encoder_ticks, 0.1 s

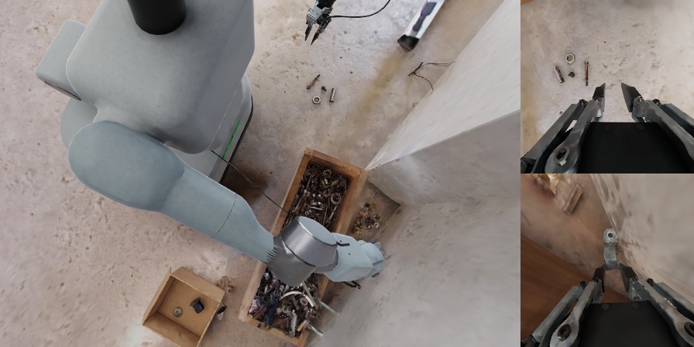R joints 8 84 -126 30 102 -35 -16, 607 -260 57, 14 -21 -97, 72 -65 25, 27. L joints -32 -5 131 -72 2 -45 20, 145 530 142, -7 -43 -90, -96 28 -5, 29. Camera 237 -201 1121, -6 14 -99, 92 39 0
2134,3009,617,2391,3205,1648,1867,27,1687,1990,3543,1224,2073,1533,2281,29

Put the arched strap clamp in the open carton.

2167,3021,605,2407,3188,1621,1822,10,1687,1990,3543,1224,2073,1533,2281,29
